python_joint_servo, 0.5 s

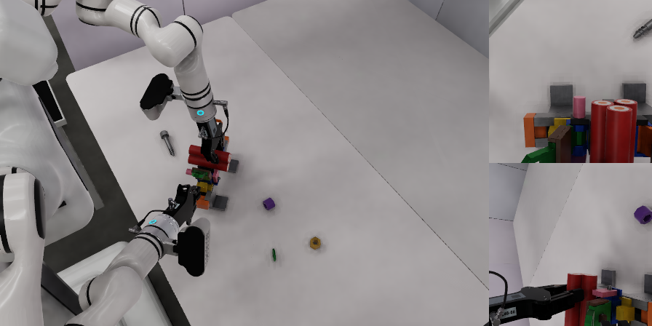R joints -19 88 -144 -118 -26 12 125, 263 -80 154, 67 56 -49, -30 -40 -87, 10. L joints -75 -106 126 66 119 83 -21, 358 2 134, 11 -10 -99, 71 70 1, 30. Camera 115 -540 935, 29 50 -82, 86 -51 0
right.servo_j([-0.339, 1.544, -2.519, -2.060, -0.446, 0.204, 2.188])
right.gripper.move(0.010)
left.servo_j([-1.309, -1.859, 2.193, 1.153, 2.071, 1.456, -0.360])
left.gripper.move(0.030)

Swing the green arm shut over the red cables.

right.servo_j([-0.095, 1.580, -2.560, -1.983, -0.287, 0.284, 2.273])
right.gripper.move(0.009)
left.servo_j([-1.219, -1.699, 2.138, 1.484, 2.023, 1.567, -0.451])
left.gripper.move(0.029)
